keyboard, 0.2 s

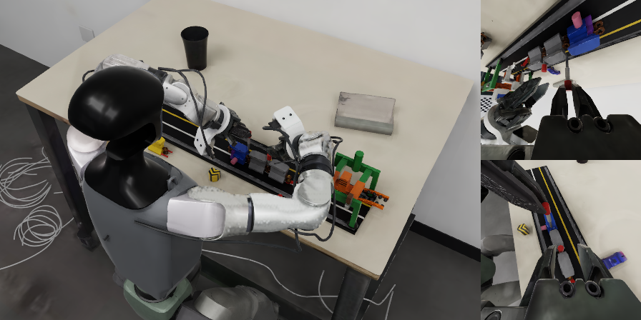R 82 827 804, -46 65 61, 80 0 60, 32. L 12 805 833, 63 70 32, -45 0 89, 10. Camera 923, 0 73 68, 100 0 0

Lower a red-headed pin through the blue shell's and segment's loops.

L> f3 x10
